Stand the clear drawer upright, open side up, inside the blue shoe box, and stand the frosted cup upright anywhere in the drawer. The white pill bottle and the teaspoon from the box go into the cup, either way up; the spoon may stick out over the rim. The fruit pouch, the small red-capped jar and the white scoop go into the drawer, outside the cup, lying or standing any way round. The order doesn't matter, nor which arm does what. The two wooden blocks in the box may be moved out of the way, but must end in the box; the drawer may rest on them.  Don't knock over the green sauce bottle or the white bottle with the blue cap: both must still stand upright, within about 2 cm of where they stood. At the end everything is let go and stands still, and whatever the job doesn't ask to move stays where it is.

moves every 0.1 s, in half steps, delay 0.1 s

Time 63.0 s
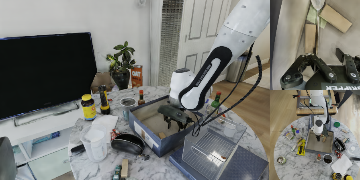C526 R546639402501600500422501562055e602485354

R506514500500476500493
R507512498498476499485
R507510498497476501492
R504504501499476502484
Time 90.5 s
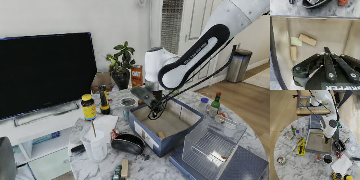C526 R518615402504600503443500582000e603483352

R503492503493504508500
R497490501495502507500
R492490499497502507500
R492488499497502507500
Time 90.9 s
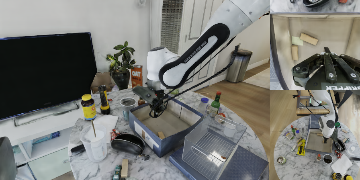C526 R520615402504600501444502583000e604483353

R492488499497502507500
R493488502497502507500
R497490503
R499492502
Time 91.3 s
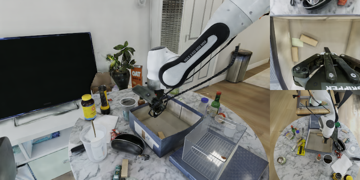C526 R519614402502600499445501584000e605483354

R500494500
hold
hold
hold
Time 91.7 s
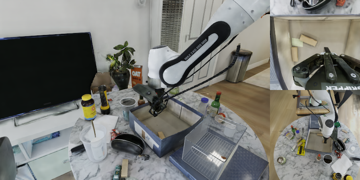C526 R519613402500600499445501584000e605482354

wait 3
R500526504
R500552506
R500580511
R497604514
R493606517
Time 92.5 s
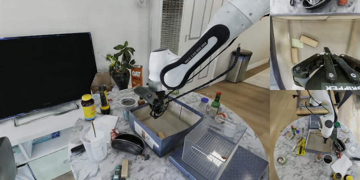C526 R520618402500600498446501584000e605484355

R491602518
R486594520505496498500
R485584516506496496500
R488578508506496496500
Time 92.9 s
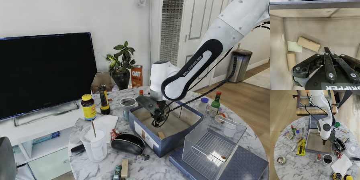C526 R521631402499600497446502584000e602491359

R498558495506498496500
R506540485505498498500
R504526489507500498500
R510516485508500497500
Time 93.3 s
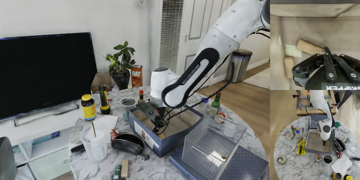C526 R522638400499600496445502583000e599494360

R516514481506500496500
R521514474506500496500
R521514474505500493500
R522514477505500493500
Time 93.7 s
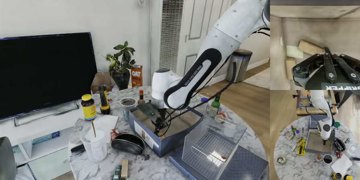C526 R522638398498600497445501583000e600493359

R523514479505500493500
R523514479505502493500
R523514479505502493500
R523514479505500493500
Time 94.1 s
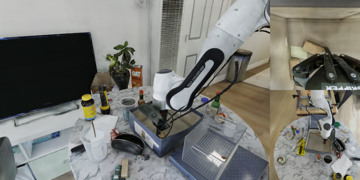C526 R524638395498600497445501583000e600492358

R521514485505500493500
R517514490505500493500
R516514493505500493500
R512514496504500495500
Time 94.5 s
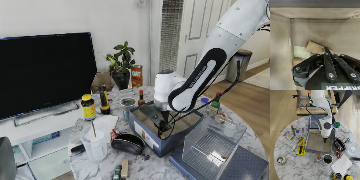C526 R525638394498600497444501583000e600491357

R512514496504502495500
R512514498504502495500
R512514498504500495500
R512514498
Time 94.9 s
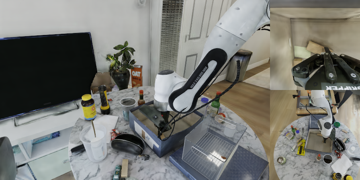C526 R525638393499600499445500583000e600491357

R512514498
R512514498
R512514498
R512514498
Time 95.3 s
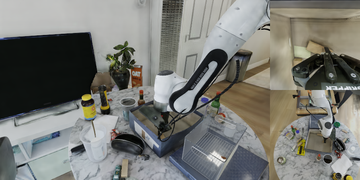C526 R525638393499600500444500583000e599490356

R512514498
R512514498
R506496502
R502478507
R490478524
R479480541
R466482558
R456486567
R458502557
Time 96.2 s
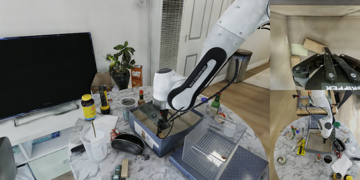C526 R524636397500600501445499584000e599491357

R464520542
R472532528494500500500
R477538519494498500500
R479528515
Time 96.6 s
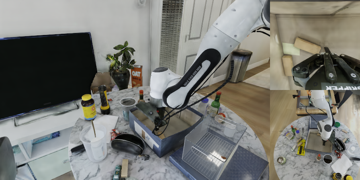C526 R522638402501600502446499584000e598494358

R480516513
R487504499
R498498484
R497496486
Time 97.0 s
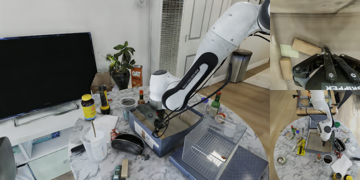C526 R522641402502600501445500584000e597496359

R502496477
R505490476
R508488473
R507488477
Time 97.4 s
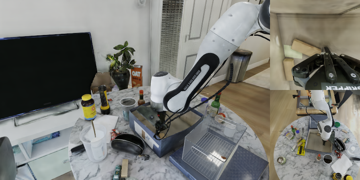C526 R524642399502600500445501583000e597496359

R506488479
R505488483
R505488483
R505488483
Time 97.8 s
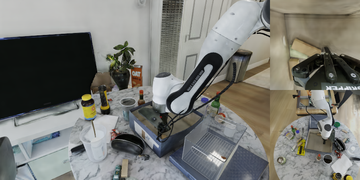C526 R526642396502600499444502583000e598494358

R504488484
R501488487
R498488493
R494488498
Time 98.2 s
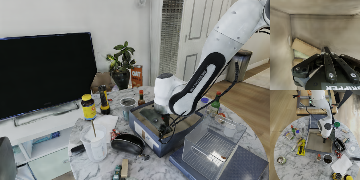C526 R527642393502600499444502583000e598492357

R493488502
R493488502
R493488502
R493488502
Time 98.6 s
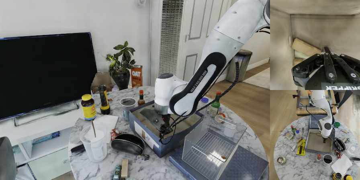C526 R527642393502600499444502583000e598492357

R493490502
R495494502
hold
hold
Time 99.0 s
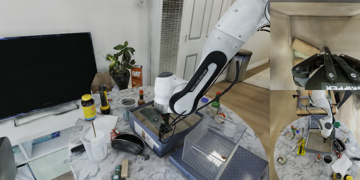C526 R526640393501600500444501583000e599491356

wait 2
R497472503
R494442509
R495396507
R500360500
R509336495
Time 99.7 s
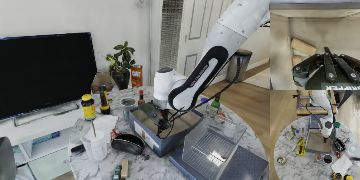C526 R524633395500600501446499584000e601487354

R516326491497496497500
R532328485495492496500
R546336477495488496500
R580360461495484496500
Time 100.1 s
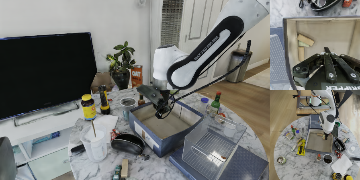C526 R524608395499600501445499584000e609474346

R607382448497484497500
R622424441497484497514
R622454441497486497514
R618476441497486497511
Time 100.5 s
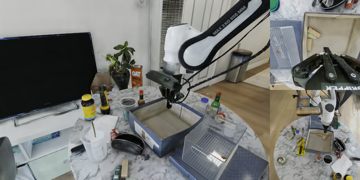C526 R535592389500600500441499581008e620463334

R588486457498490499500
R580490461500490500522
R572492464501490503522
R569494467501490503519
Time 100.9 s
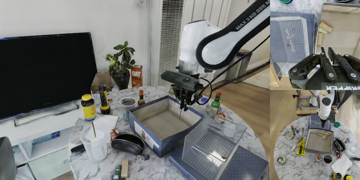C526 R549590382502600499438502579022e627458323

R562492473501490503509
R550492481501490503500
R540490486501492503500
R532492491501492503500
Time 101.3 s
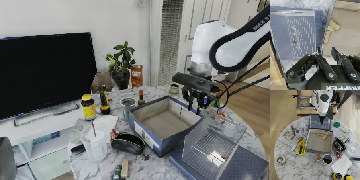C526 R558590377502600499436502577036e632455316

R526492493501492503500
R521494495501492503500
R519494497501494503500
R516494498501494503500
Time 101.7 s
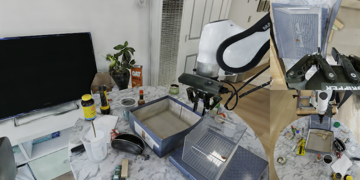C526 R562590375501600499435501576036e634455312

R516494498499494502500
R512494498499494502500
R506494502499494502500
R501494503501494503500
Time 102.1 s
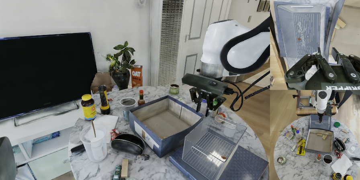C526 R565590374501600499435501576036e636454310

R499494504501494503500
R496494505
R494494504
R494494504
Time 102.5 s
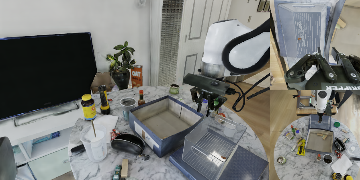C526 R565590374501600500434501575036e636454309

R496496505
R497498503
R499500504
hold
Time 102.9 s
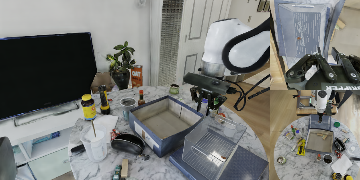C526 R565589374500600500433500574036e636454309

hold
hold
hold
hold
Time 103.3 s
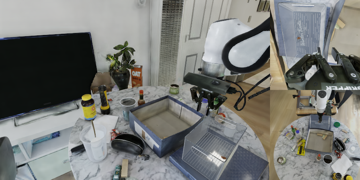C526 R565589374500600500433500574036e636454309

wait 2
R497522501
R497546501
R497572501
R500588500
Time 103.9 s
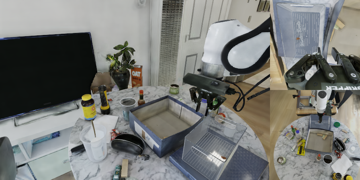C526 R564591375499600500433499574036e635455310

R504584500
R504576500
R504564500
R503554499
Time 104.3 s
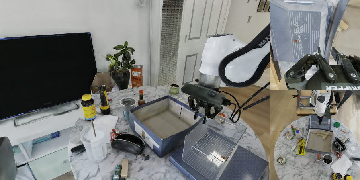C526 R564601375499600499433500574036e631456319

R503544499
R504536500
R504532500
R504530500
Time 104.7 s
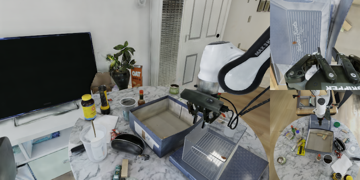C526 R564606374499600499433500574036e628458324

R506530502
R506532502
R506530502
R506524502
